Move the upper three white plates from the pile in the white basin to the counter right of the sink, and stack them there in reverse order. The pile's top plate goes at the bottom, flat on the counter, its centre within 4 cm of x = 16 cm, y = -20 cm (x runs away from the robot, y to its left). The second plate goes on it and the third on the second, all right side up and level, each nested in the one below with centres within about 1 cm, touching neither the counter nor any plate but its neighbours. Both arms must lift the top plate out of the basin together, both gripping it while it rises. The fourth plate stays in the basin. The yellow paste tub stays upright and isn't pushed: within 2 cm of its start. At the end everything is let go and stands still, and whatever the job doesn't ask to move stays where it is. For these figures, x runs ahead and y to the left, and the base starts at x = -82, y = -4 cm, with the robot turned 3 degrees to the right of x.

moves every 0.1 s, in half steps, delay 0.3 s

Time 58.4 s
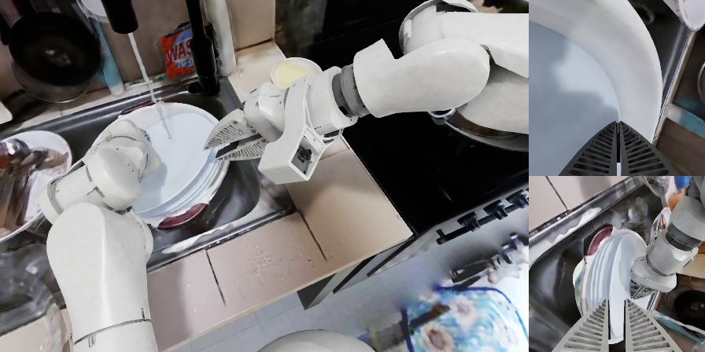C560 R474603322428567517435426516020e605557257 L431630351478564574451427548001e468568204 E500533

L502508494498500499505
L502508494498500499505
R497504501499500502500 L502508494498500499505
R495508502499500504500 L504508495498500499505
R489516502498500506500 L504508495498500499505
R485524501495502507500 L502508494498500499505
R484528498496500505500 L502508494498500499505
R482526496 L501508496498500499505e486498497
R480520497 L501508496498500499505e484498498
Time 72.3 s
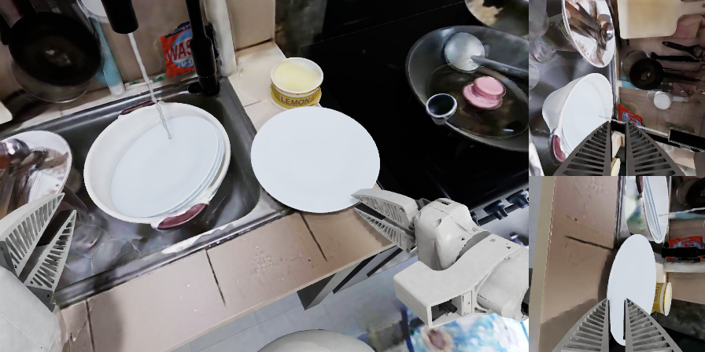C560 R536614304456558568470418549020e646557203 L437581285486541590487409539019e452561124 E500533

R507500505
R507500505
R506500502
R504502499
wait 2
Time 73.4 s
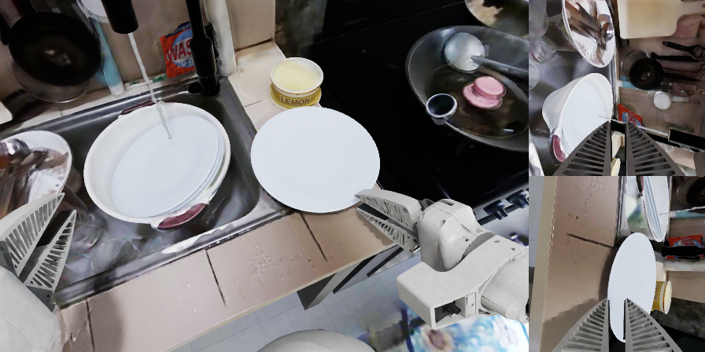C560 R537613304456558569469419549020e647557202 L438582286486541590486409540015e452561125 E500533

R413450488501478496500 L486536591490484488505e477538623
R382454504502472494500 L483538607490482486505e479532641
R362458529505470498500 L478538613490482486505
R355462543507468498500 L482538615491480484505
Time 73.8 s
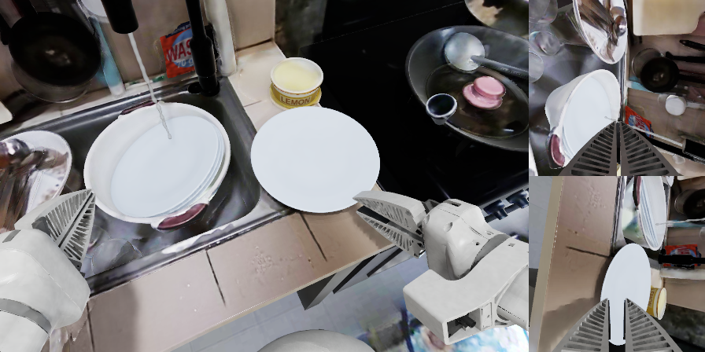C560 R532607299454560565464420548020e646556206 L439590295485548586478413544001e451567138 E500533

R353474543503468497500 L487540614491480484505
R351472542503466497500 L489542613489482483505e507490645
R356474540503468497500 L489542602492486487505e502480624
R361478537504470495500 L486542593493488489505
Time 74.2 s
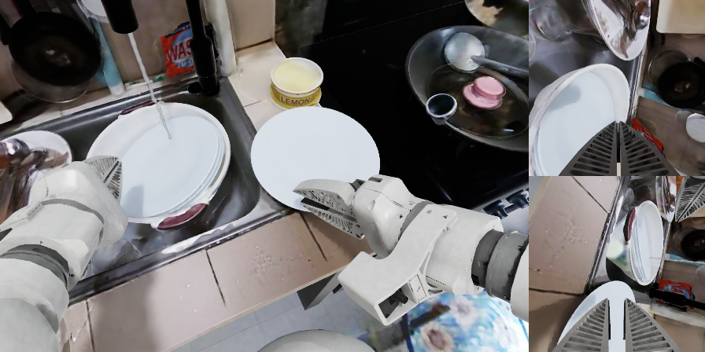C560 R508604303444562555452421539020e632566220 L438601316480557580463420548001e450572166 E500533

R386494533501478496500 L486546574496492494505
R410508531501484496500 L488548562499496497505
R445516518499492497500 L491546548501500498505
R465512509 L495542538501500498505
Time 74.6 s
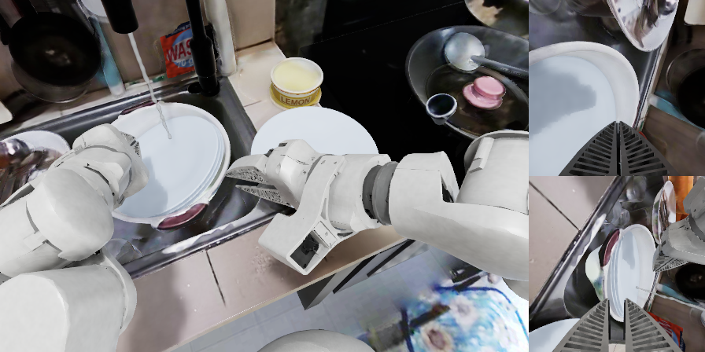C560 R482603310437564544442424527020e613570236 L436612334478564574452427549001e451569188 E500533

R482506498 L495526526500500500505
R488502493 L498516518
R492498493 L500504511
R492498493 L502498507
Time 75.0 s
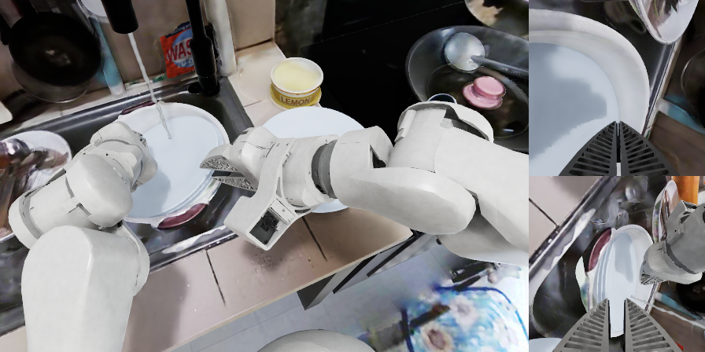C560 R473606315436565541439425525020e604570242 L434622342478565573451428549001e453567195 E500533

R493498491 L502496505
R493498491 L502496505
R494498494 L503496503
R495498496 L503496503
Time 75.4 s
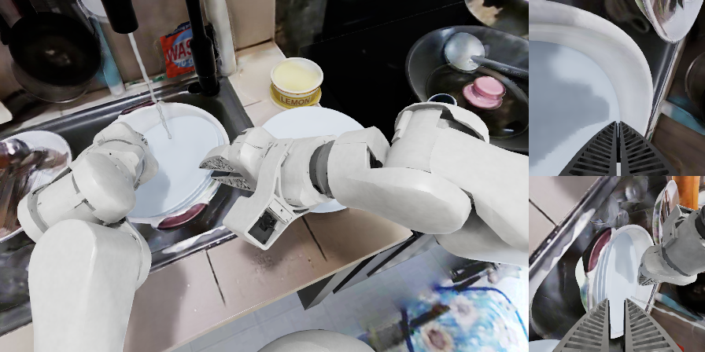C560 R473606315436565541439425525020e603570242 L433624343478565573451428549001e453567197 E500533

R497498497 L503498503
hold
hold
hold
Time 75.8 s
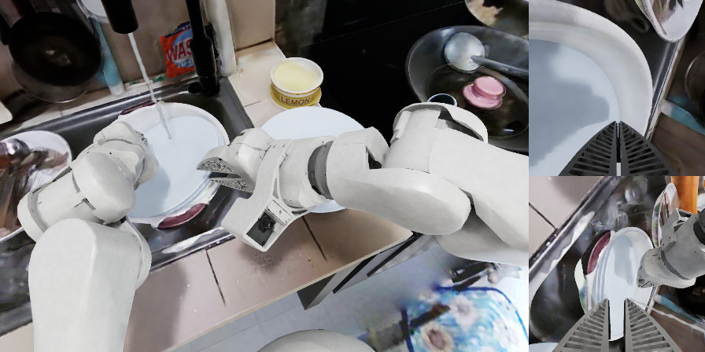C560 R472606314436565541439425525020e603569242 L434624343478565573451428549001e453567197 E500533

hold
L498504506
L495510513
L491518524
L490524535
L490526535
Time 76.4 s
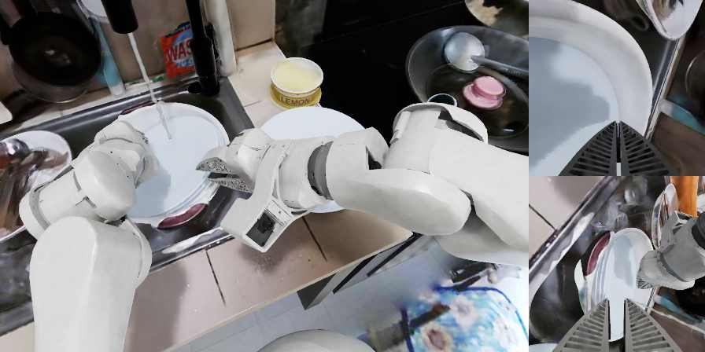C560 R472606314436565540439425525020e603569242 L434624344478565573451428549001e454566198 E500533

L493522531
L496518516
L501514503
L503516492
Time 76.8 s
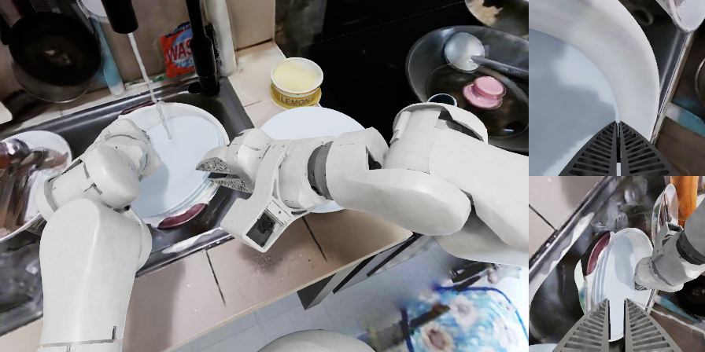C560 R472606314436565540439424525020e603570242 L432629349478565573451428549001e454564203 E500533

L504520489
L504520489
L505520487
L504516489
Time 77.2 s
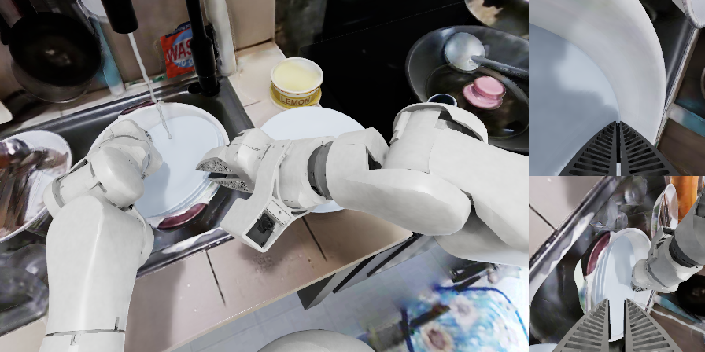C560 R472606314436565540439424525020e603569242 L431631351478564574451427549001e454562205 E500533

L503514491
L503512492
L503512492
L503512492
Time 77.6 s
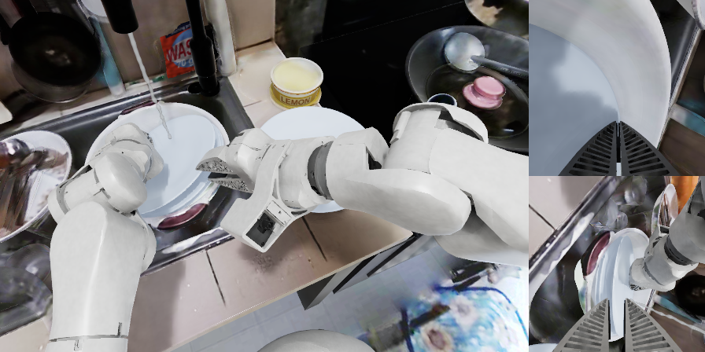C560 R472606314436565540439424525020e603569242 L432632351478564574451427548001e454563204 E500533

L503510492
L503510492
L503510492
R496504505 L502510494
R490508509 L502510494
R484514514499498502500 L502510494
R479516516 L502510494
R479518516 L502510494
R477516515 L502510494
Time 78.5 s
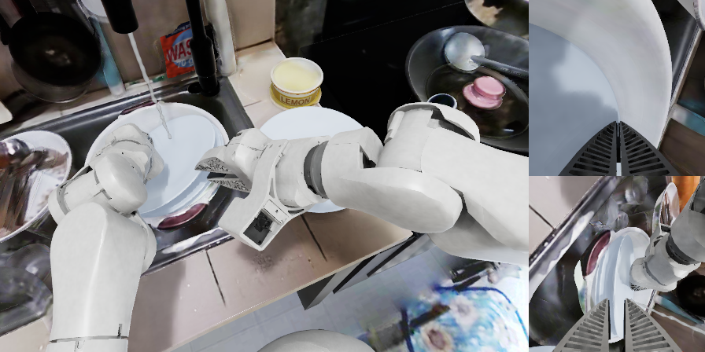C560 R471607314436565540439425525020e602569242 L432632351478564574451427548001e454563204 E500533

R477514517 L504500489
R474512518498500499500 L504488482
R477506515 L501464468
R481502510 L494442457
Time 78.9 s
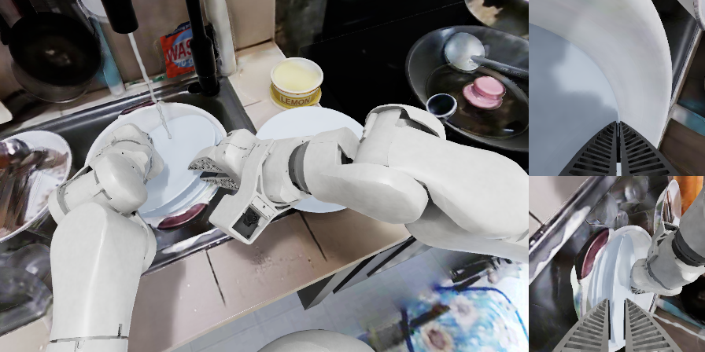C560 R467611317435565539439424525020e598569243 L432632350478564574451427548001e454563203 E500533

R492502505500500500480 L488422438
R497502501500500500480 L486412427
R502502501502500501495 L482410421
R503504499 L480410420
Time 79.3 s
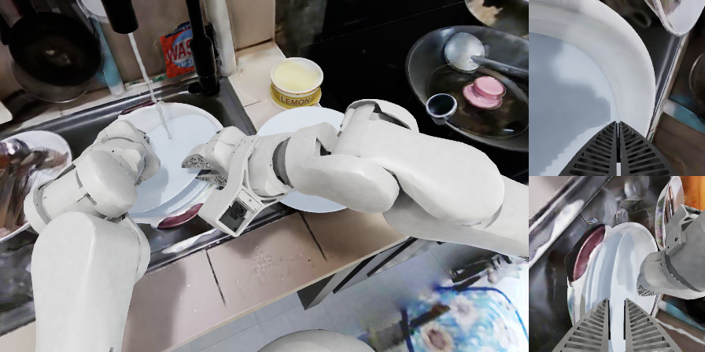C560 R464613319436566539439425526012e594569245 L433623344479565573451428549001e453566197 E500533

R502496501 L481420429
R501490503 L484430439
R506474502501502503497 L488454455
R511460504502504505497 L486470469
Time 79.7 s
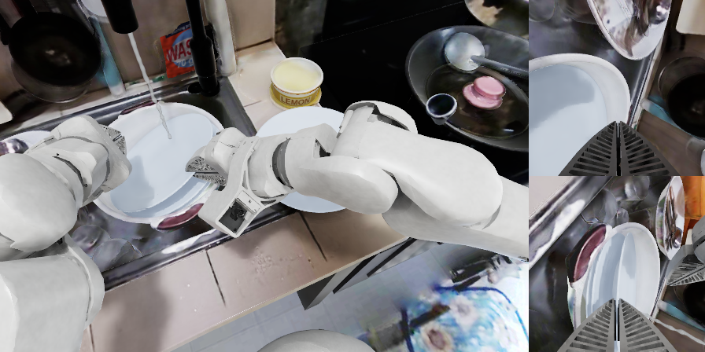C560 R464613319435566538439425526003e594569245 L431605330479565573451428549001e448567186 E500533

R525448501505510517497 L489486483
R541448493506516525497 L491492495
R569460485509520529497 L498496499e470472502
R589474477508524531497 Le463466502
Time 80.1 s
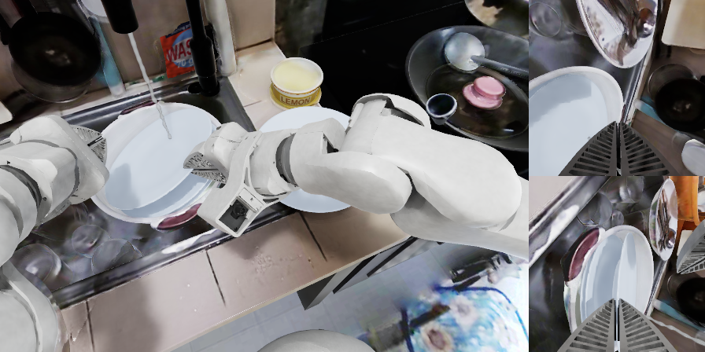C560 R464607318434564540441423526003e597569243 L430597322479565573451428549001e439563181 E500533

R609494474507526522497 L481488500
R623508472507526515497 L487488502
R629512472507526511497 Le473472503
R634518470506526506497 Le465464502
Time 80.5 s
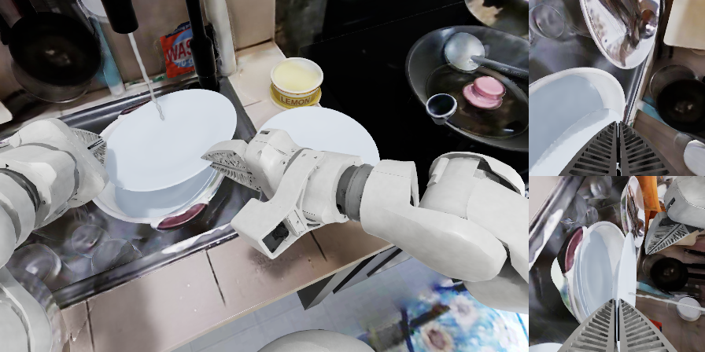C560 R477598315429547552462412527003e612573229 L429597322479565573451428549001e435559181 E500533

R634518472505526504497 L485494499
R633516473507524505497
R627516478506522502497 L503504499
R622520480504520501497 L503504499e469464504
